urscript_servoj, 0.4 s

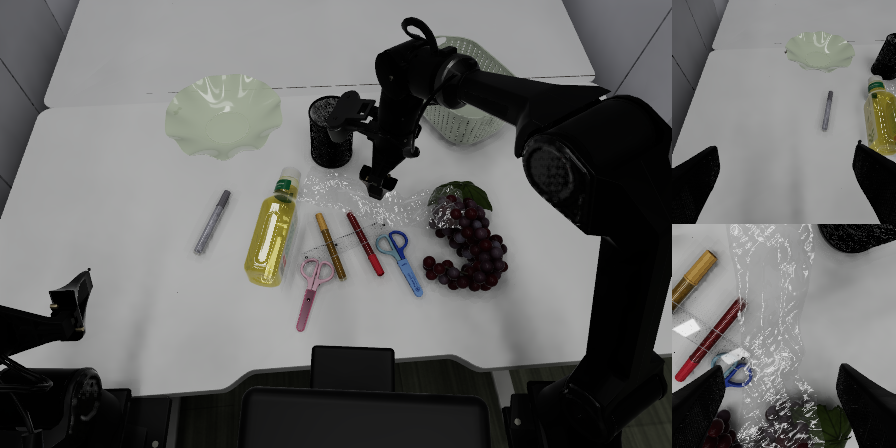R joints 32 120 -90 -1 63 -35, 364 -91 103, 6 3 -100, 91 -41 4, 83. L joints -2 -2 -27 2 65 -2, 98 315 241, 84 2 -54, 3 -100 0, 100. Camera -114 -1 697, 54 -1 -84, -1 -100 1
servoj([0.5615, 2.0966, -1.5679, -0.0146, 1.0977, -0.6149]) # right
rq_move(44) # right
servoj([-0.0326, -0.0381, -0.4716, 0.0403, 1.1428, -0.0323]) # left
rq_move(0) # left

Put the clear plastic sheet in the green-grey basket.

servoj([0.5758, 2.2024, -1.5052, -0.0146, 0.9896, -0.5705]) # right
rq_move(45) # right
